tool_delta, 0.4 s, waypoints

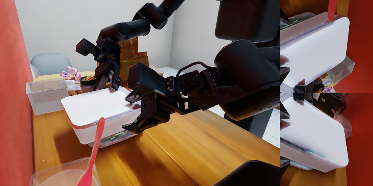R -109 251 546, 7 54 -84, -73 60 32, 74. L -27 252 417, -72 54 44, 4 -60 80, 74. Camera 341, 1 41 91, 100 -2 0

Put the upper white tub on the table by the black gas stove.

R505488516500500499499 L503510514500500501499
